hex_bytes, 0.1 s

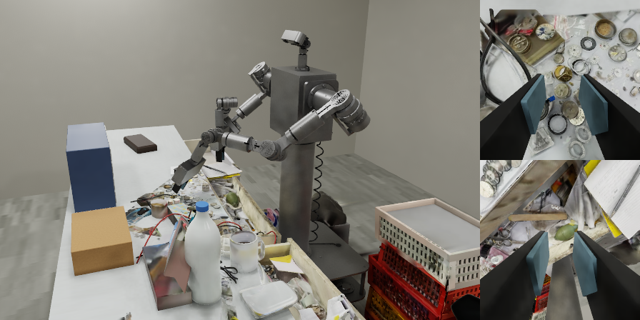R -99 717 1988, 0 100 0, 31 0 95, 25. L -261 727 1651, -47 85 22, 43 0 90, 37. Camera 780, 0 34 94, 100 0 0

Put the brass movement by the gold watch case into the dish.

800800800800800800B5083E81581E80281A8088FA
